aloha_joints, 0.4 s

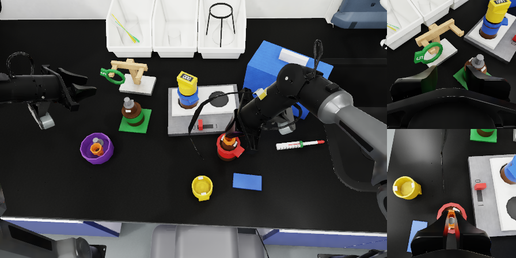R joints 24 102 -76 33 62 99, 301 -52 123, -1 50 -87, 100 2 0, 8. L joints 27 101 -73 -56 65 -81, 408 326 167, 54 -58 -61, -74 -68 0, 41. Camera -9 4 697, 48 6 -87, 4 -100 -4
[0.475, 1.760, -1.275, -0.978, 1.128, -1.412, 0.48, 0.419, 1.775, -1.323, 0.570, 1.080, 1.731, 0.10]

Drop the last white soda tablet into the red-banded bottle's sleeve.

[0.475, 1.760, -1.275, -0.978, 1.128, -1.412, 0.49, 0.419, 1.777, -1.291, 0.588, 1.038, 1.710, 0.00]
